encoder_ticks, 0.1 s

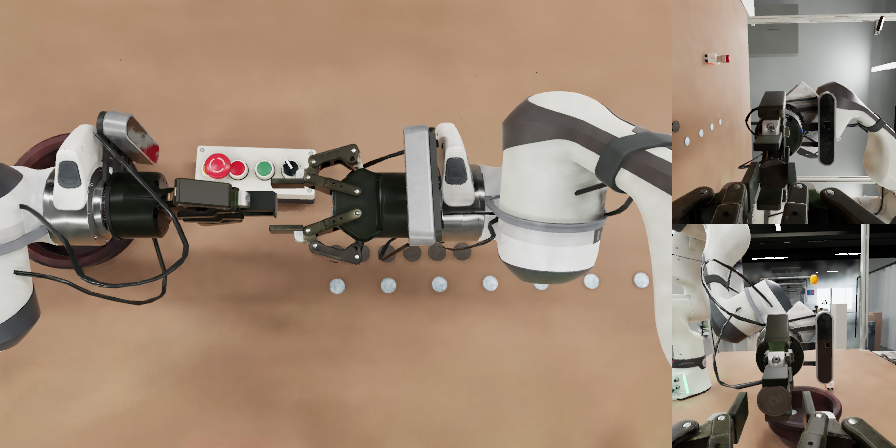R joints 25 13 2 -136 112 104 -151, 406 -59 255, -2 100 -2, 100 2 0, 50. L joints -34 19 -7 -127 -124 113 64, 406 -44 260, 3 -100 0, 0 0 100, 27. Camera 267 -113 892, 18 -2 -98, 2 -100 2
2327,2195,2073,496,3318,3233,334,50,1659,2266,1971,599,642,3337,2777,27

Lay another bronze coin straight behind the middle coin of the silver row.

2326,2187,2072,489,3317,3234,337,50,1659,2265,1970,597,643,3339,2776,0
